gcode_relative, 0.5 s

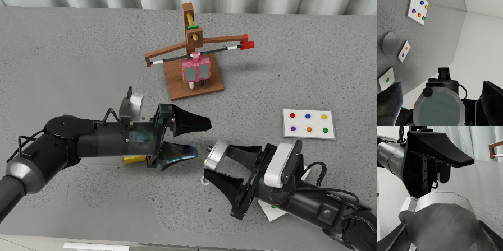R 225 -25 150, 42 90 -8, 86 -43 -28, 58. L 266 27 161, 18 -94 -29, 23 -25 94, 75. Camera -1 -5 715, 46 7 -88, 6 -100 -4

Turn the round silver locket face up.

T1 G91 G1 X0.9 Y0.8 Z-0.2 A0.0 B0.3 C-0.1 S16.8
T2 G91 G1 X0.1 Y-0.2 Z-0.4 A0.3 B0.1 C-0.1 S74.2
